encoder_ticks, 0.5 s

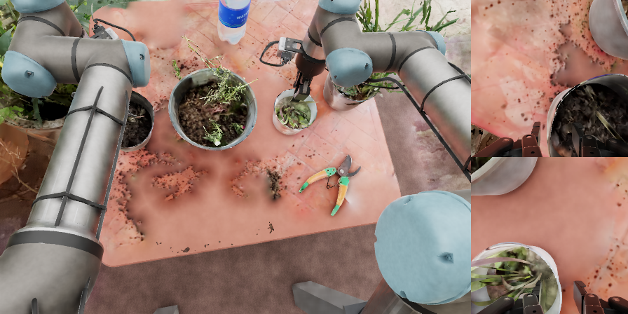R joints 86 -57 84 -108 -87 106, 649 -204 71, -15 5 -99, 93 -34 -16, 42. L joints 80 -55 77 -101 -99 231, 667 284 107, -19 -12 -97, -84 -49 22, 41. Camera 285 94 893, 24 -12 -96, -16 -98 8
3025,1404,3001,817,1053,3253,42,2962,1417,2919,896,925,4673,41

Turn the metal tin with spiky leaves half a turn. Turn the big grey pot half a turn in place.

3024,1387,2964,871,1052,3252,41,2967,1409,2869,953,927,4678,41
